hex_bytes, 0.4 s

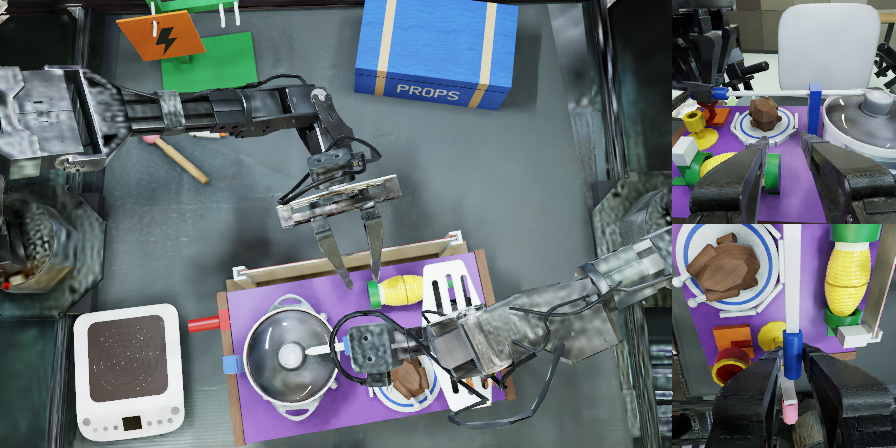R 127 744 31, 0 100 7, -16 -7 99, 14. L 24 750 95, 26 9 -96, -96 1 -26, 25. Camera 949, -1 98 21, 100 1 0

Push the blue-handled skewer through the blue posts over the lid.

8867F8800800800800FFF800800800800800800994
